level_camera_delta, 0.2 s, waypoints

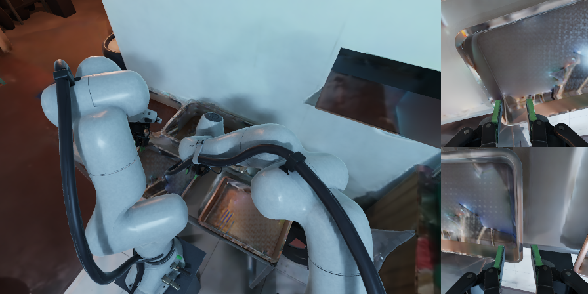R -129 923 547, -31 94 -12, 86 22 -46, 38. L -399 926 704, -13 97 -21, 75 -4 -66, 35. Camera 1066, 0 80 60, 100 0 0

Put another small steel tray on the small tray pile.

R498506495497499495501 L473506512497495495501
